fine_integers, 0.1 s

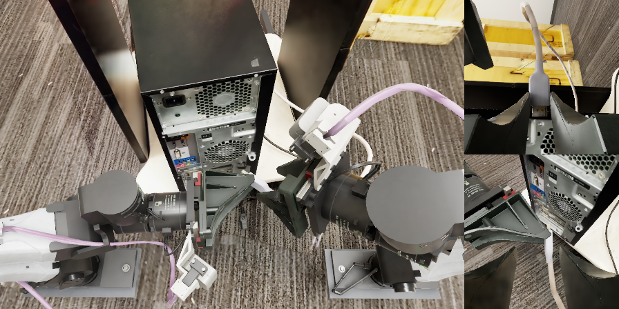R 77 -49 489, 54 74 -40, 79 -61 -5, 45. L 97 -16 418, 7 -100 -3, -13 2 -99, 22. Camera -75 9 895, 43 0 -90, 0 -100 1
7673,-4870,48938,-20444,-9720,-13067,4548,9749,-1636,41821,2101,-22114,21632,2152

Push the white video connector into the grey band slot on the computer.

8088,-5152,47604,-20717,-9868,-13053,4532,9086,-1238,42667,1240,-21821,22068,0
